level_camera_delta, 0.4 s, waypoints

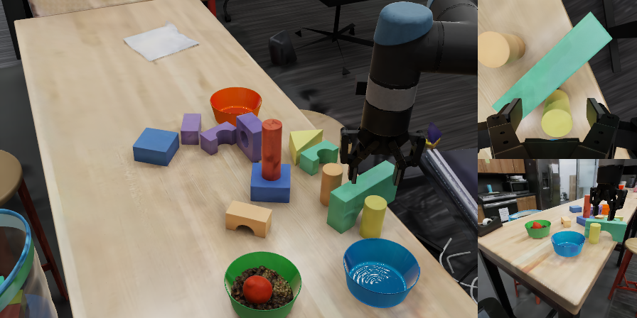R 235 621 776, -1 100 0, 100 1 -7, 64. Camera 729, 0 60 80, 100 0 0

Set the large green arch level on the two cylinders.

R506500531500574500501
